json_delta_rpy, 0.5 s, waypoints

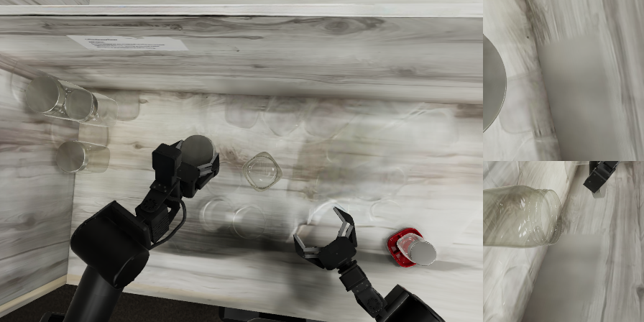R 198 -41 108, 74 62 -26, 64 -77 0, 106. L 338 234 149, 68 -19 -70, -27 -96 0, 85. Camera 312 30 842, 1 14 -99, 7 -99 -14

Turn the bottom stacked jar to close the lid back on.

{"right": {"position": {"x": 19.6, "y": 61.6, "z": -24.5}, "rotation": {"roll": 1.6, "pitch": -2.1, "yaw": -0.4}}, "left": {"position": {"x": -0.3, "y": -2.2, "z": 0.1}, "rotation": {"roll": -0.2, "pitch": -0.1, "yaw": -0.1}, "grip": 0.41}}
